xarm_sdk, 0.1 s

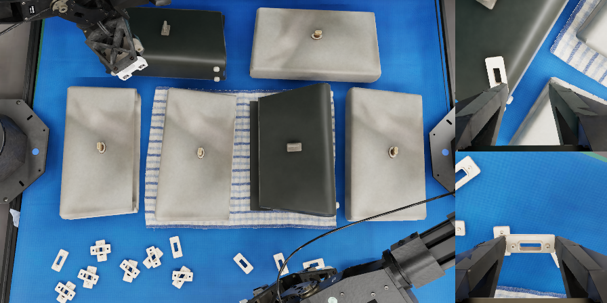R -251 -74 69, -6 11 -99, -35 93 12, 38. L 161 185 142, 13 -22 -97, -88 -48 -1, 32. Camera -159 12 778, 21 1 -98, 1 -100 -1
right.set_servo_cartesian([-250.5, -73.6, 68.5, 173.0, -1.1, -159.4])
right.set_gripper_position(550)
left.set_servo_cartesian([160.9, 185.3, 141.7, -179.6, -14.5, -61.2])
left.set_gripper_position(458)

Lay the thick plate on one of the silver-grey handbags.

right.set_servo_cartesian([-205.0, -55.8, 112.8, 157.1, -3.4, -162.9])
right.set_gripper_position(384)
left.set_servo_cartesian([125.3, 165.5, 167.4, -179.3, -31.7, -68.3])
left.set_gripper_position(454)
